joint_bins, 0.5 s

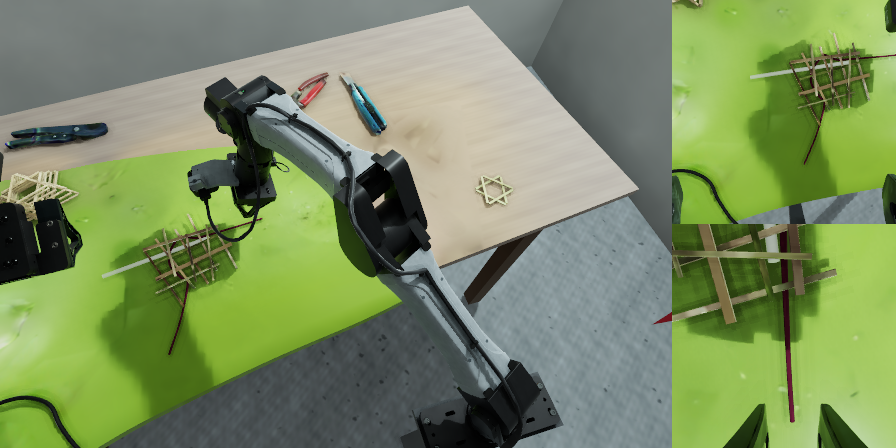R joints 28 151 144 -78 -16 -64, 440 58 56, -5 29 -95, 100 5 -4, 26. L joints 13 77 98 -84 7 11, 275 273 315, 46 0 -89, 0 -100 1, 98. Camera 0 8 717, 48 -13 -87, -26 -96 0

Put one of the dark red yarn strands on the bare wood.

128 121 114 137 128 128 63 128 128 128 128 128 128 255
